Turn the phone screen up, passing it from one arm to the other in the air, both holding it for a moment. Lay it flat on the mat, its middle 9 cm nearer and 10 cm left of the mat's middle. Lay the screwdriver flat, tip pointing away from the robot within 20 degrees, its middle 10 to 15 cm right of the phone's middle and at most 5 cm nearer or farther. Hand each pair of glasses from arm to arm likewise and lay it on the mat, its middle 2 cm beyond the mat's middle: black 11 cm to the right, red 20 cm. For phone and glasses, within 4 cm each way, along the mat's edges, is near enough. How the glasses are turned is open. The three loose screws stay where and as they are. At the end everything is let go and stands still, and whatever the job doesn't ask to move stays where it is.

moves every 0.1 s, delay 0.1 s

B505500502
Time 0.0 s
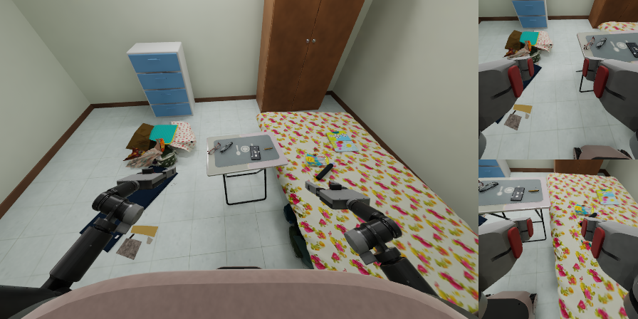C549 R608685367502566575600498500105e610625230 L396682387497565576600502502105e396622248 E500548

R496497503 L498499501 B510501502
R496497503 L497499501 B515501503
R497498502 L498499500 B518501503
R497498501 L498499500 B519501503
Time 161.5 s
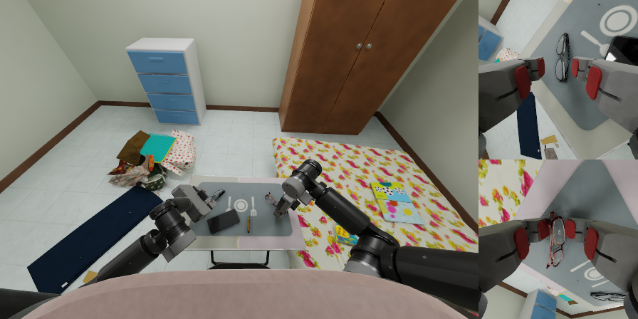C549 R555702337499600509425505434023e583609274 L460689349509585553564535432061e416622249 E500548

hold
hold
hold
hold
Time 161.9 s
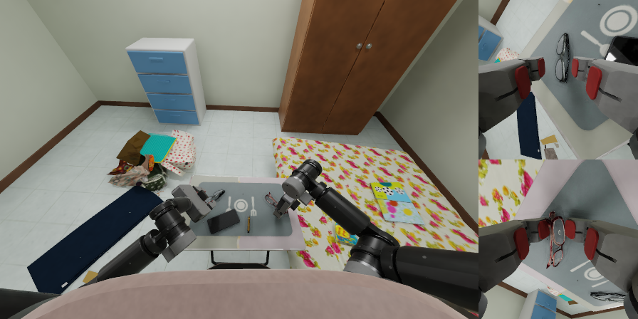C549 R555702337499600509425505434023e583609274 L460689349509585553564535432061e416622249 E500548

hold
hold
hold
hold
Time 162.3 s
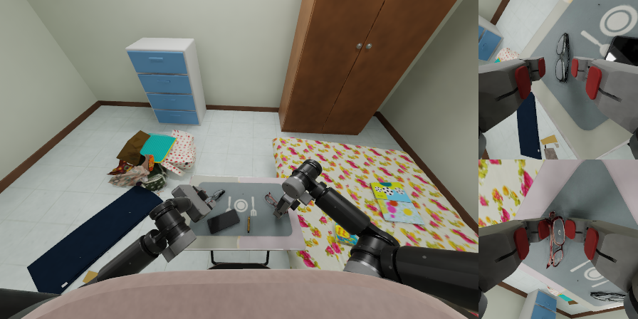C549 R555702337499600509425505434023e583609274 L460689349509585553564535432062e416622249 E500548

hold
hold
hold
hold
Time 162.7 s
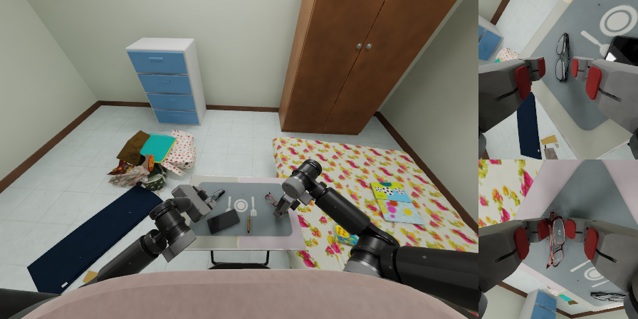C549 R555702337499600509425505434023e583609274 L460689349509585553564535432063e416622249 E500548

hold
hold
R499502500 L501501501501500499492
R498503499 L501502501501500499492
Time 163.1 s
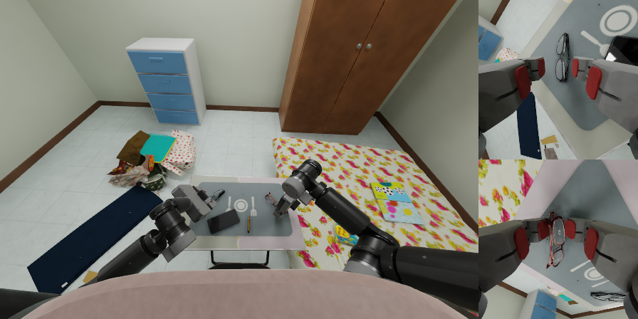C549 R555703337499600509425505434023e583609274 L460689349509584553564535432058e416622249 E500548

R497503498 L500505501502501498480
R497504498 L501506503503502497480
R498502498500501500520e507501503 L500510502503502497500
R500500499500501500520e509500504 L500512503504502497495
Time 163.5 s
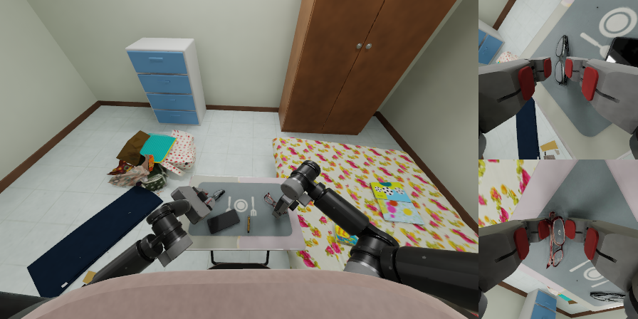C549 R553704336499600509424505435036e583609274 L461691350514582556564536432032e412623246 E500548

R502499500500500500518 L499514501502501498500
R501498500500500500512 L499515500501501499506
R500498500500500500505 L500510500e501501493
R500497500 L499508498e504501494
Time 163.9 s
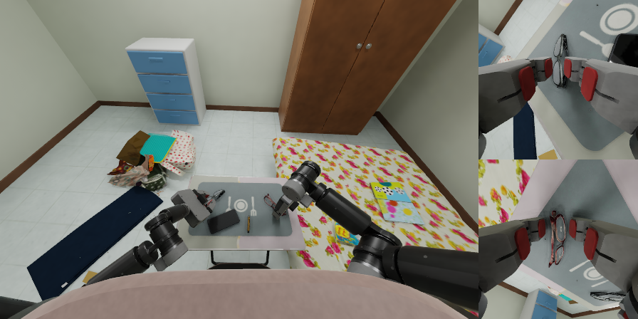C549 R554703337499600510425505435052e585609275 L461696350517580558563536432027e409624243 E500548

R500491500 L501503500
R499486500e505499504
R494481503504499503500e509505497
R492478506508499504506
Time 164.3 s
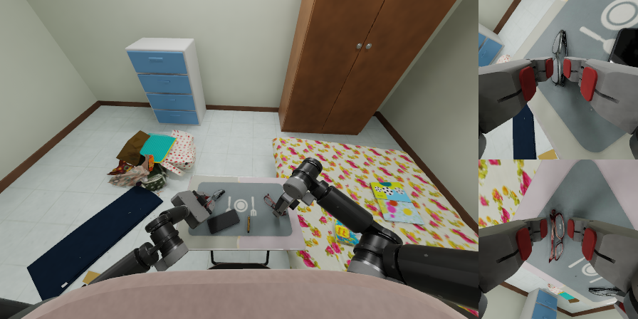C549 R552696338496599512425505435055e587610274 L460697350516580558564536432026e409624241 E500548

R486479506512498508505 L501500500500500500505
R480479508516496511506
R479485506518491513515
R477489504518486515516
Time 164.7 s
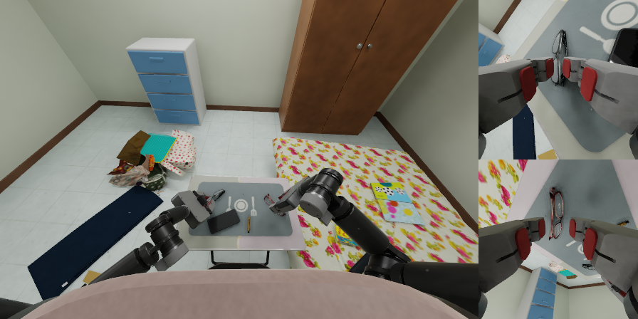C549 R544688342479592534429509431066e595617264 L461697350517580558564536432031e409624242 E500548

R479491501513482512500
R478491500509478508500
R475490503503477500500
R474489504499478493500e492480547
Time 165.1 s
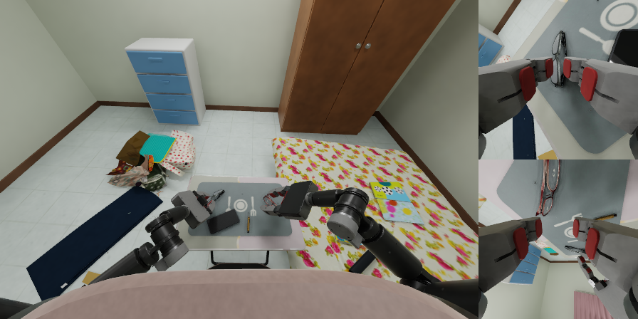C549 R534684342458584535452512413070e605619260 L461697350517580558563536432031e409624242 E500548

R473486508499482491500e476476549
R473489507498486490507
R480492506499491491500
R487494505500495494500
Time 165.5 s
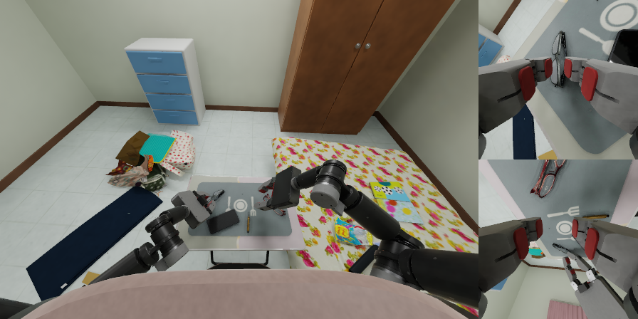C549 R523679345463590524475515404072e598610276 L460697350516580558564536432031e409624241 E500548

R494497502500498497500
R498498501
hold
hold
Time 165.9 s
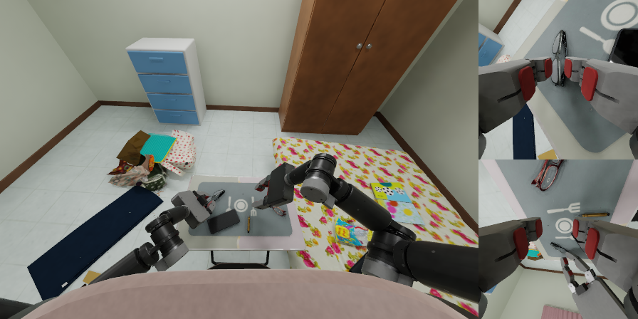C549 R522679345466591523476515404070e595607279 L461697350517580558564536432031e409624241 E500548

R500501500500500500505
hold
hold
hold
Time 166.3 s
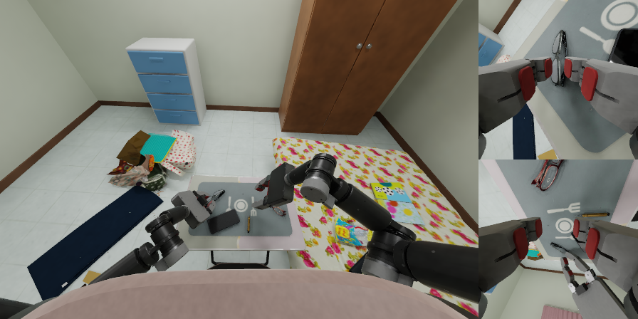C549 R522679345466591523476515404071e595607279 L461697350517580558564536432029e409624241 E500548

hold
hold
hold
hold
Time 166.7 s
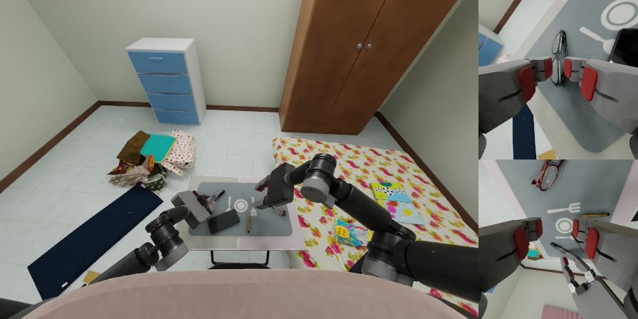C549 R522679345466591523476515404071e595607279 L461697350517580558564536432028e409624241 E500548

hold
hold
hold
hold
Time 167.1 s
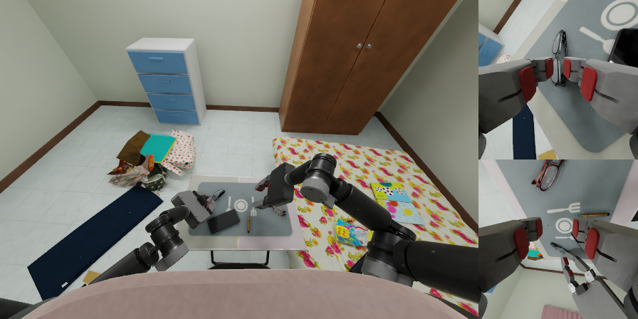C549 R522679345466591523476515404072e595607279 L461697350517580558564536432028e409624241 E500548

hold
hold
hold
L500500500500500500505
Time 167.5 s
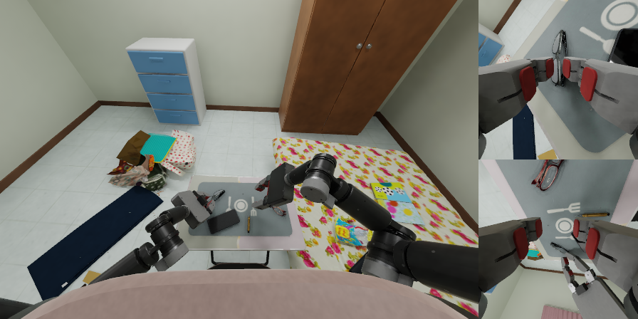C549 R522679345466591523476515404070e595607279 L461697350517580558564536432028e409624241 E500548

hold
hold
hold
hold
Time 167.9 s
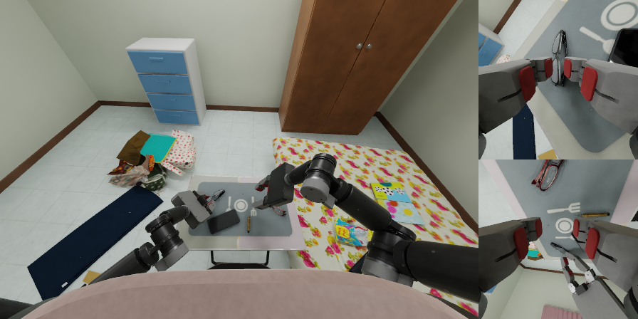C549 R522679345466591523476515404070e595607279 L461697350517580558564536432031e409624241 E500548

hold
hold
L499500500500500500505
hold
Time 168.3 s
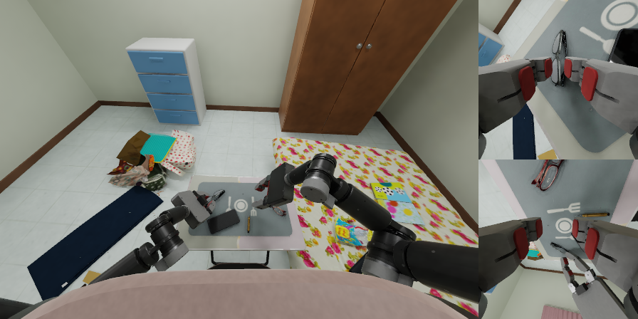C549 R522679345466591523476515404072e595607279 L461697350517580558564536432031e409624241 E500548

hold
hold
hold
hold
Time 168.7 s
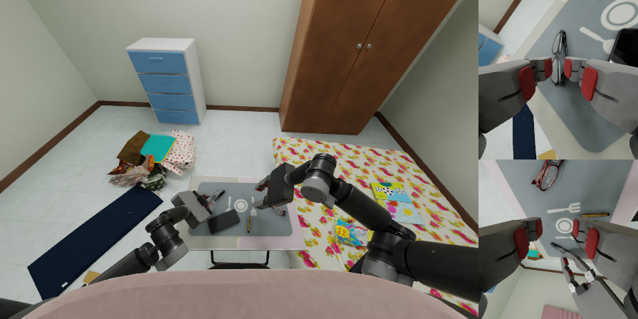C549 R522679345466591523476515404070e595607279 L461697350517580558564536432028e409624241 E500548

hold
L500500500500500500505
hold
hold
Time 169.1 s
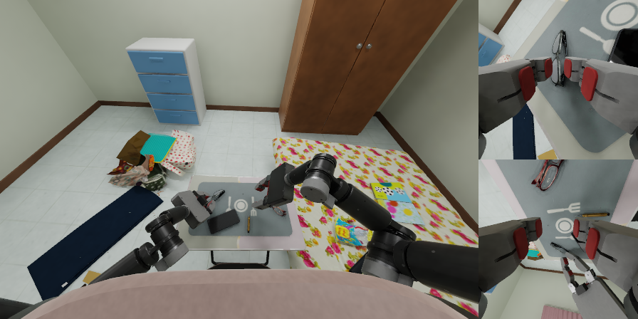C549 R522679345466591523476515404069e595607279 L461697350517580558564536432025e409624241 E500548

hold
hold
hold
hold
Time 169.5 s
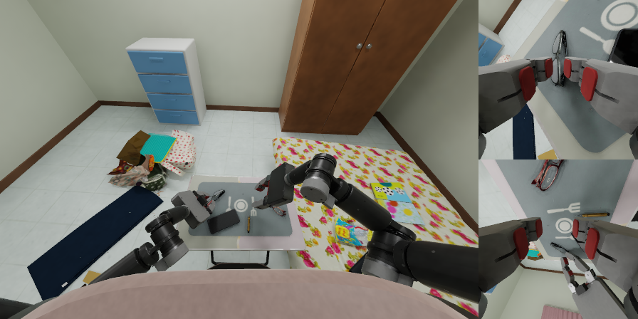C549 R522679345466591523476515404071e595607279 L461697350517580558564536432025e409624241 E500548

L500501500500500500505
hold
hold
hold
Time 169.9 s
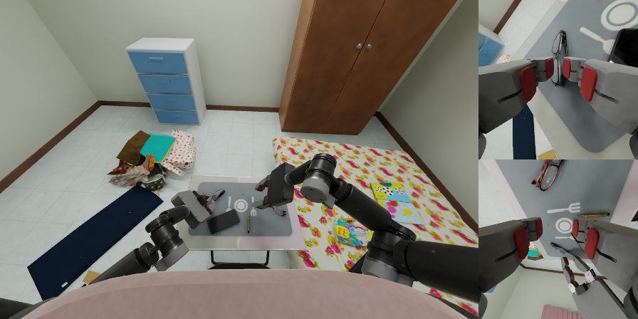C549 R522679345466591523476515404072e595607279 L461697350517580558564536432028e409624241 E500548

hold
hold
hold
L500500500500500500506
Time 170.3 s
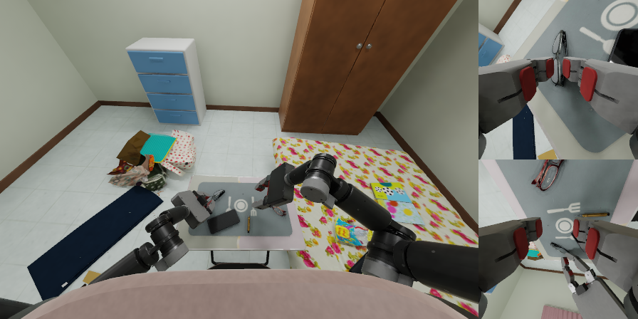C549 R522679345466591523476515404069e595607279 L461697350517580558564536432031e409624241 E500548

hold
hold
hold
hold
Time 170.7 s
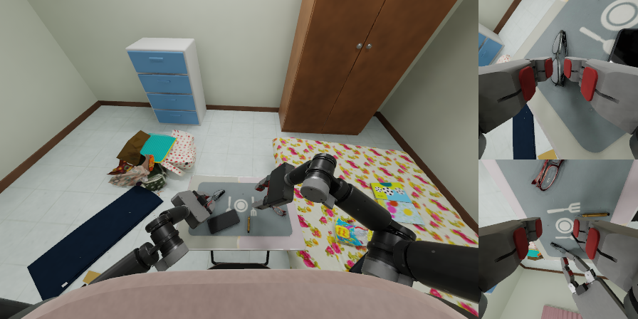C549 R522679345466591523476515404070e595607279 L461697350517580558564536432032e409624241 E500548

hold
hold
L500500500500500500505
hold
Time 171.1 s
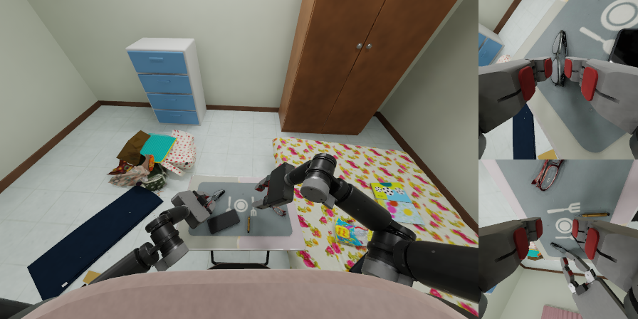C549 R522679345466591523476515404072e595607279 L461697350517580558564536432031e409624241 E500548

hold
hold
hold
hold
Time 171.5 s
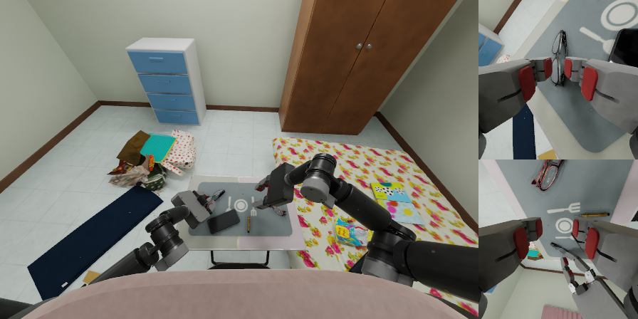C549 R522679345466591523476515404071e595607279 L461697350517580558564536432028e409624241 E500548

hold
L500500500500500500505
hold
hold
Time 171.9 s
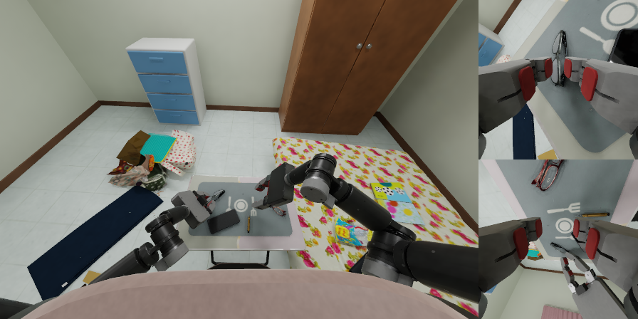C549 R522679345466591523476515404069e595607279 L461697350517580558564536432025e409624241 E500548

hold
hold
hold
hold
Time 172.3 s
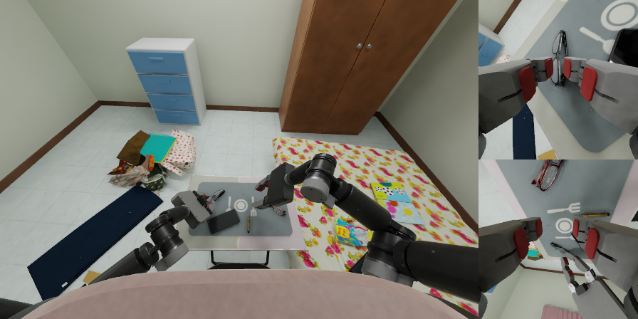C549 R522679345466591523476515404071e595607279 L461697350517580558564536432027e409624241 E500548

L500500501500500500505
hold
hold
hold
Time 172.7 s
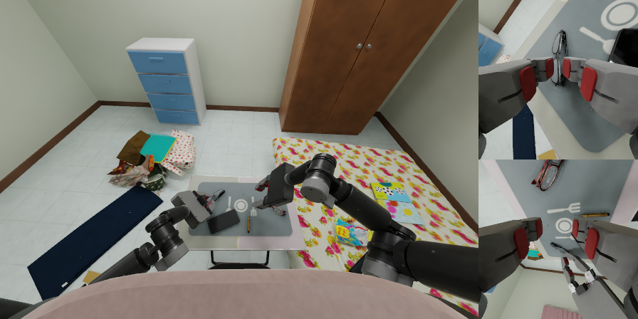C549 R522679345466591523476515404072e595607279 L461697350517580558564536432031e409624241 E500548

hold
hold
hold
hold
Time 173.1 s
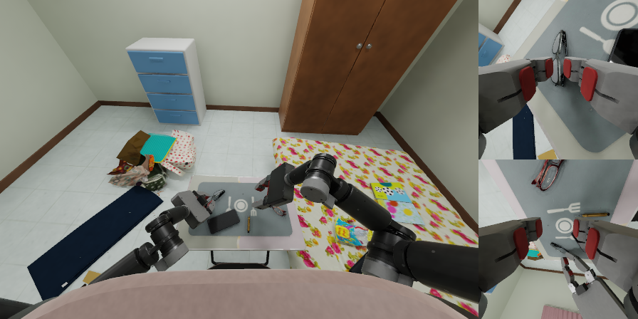C549 R522679345466591523476515404069e595607279 L461697350517580558564536432031e409624241 E500548

hold
hold
hold
hold
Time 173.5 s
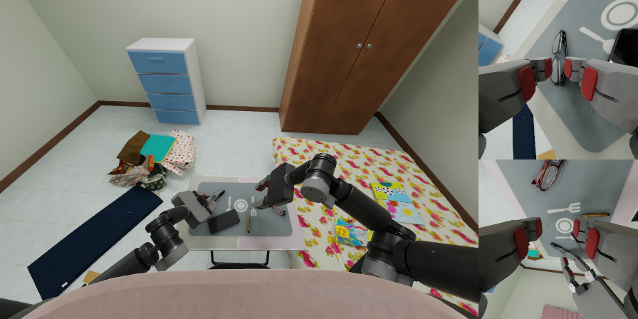C549 R522679345466591523476515404070e595607279 L461697350517580558564536432031e409624241 E500548

hold
hold
hold
L499503500500501500494
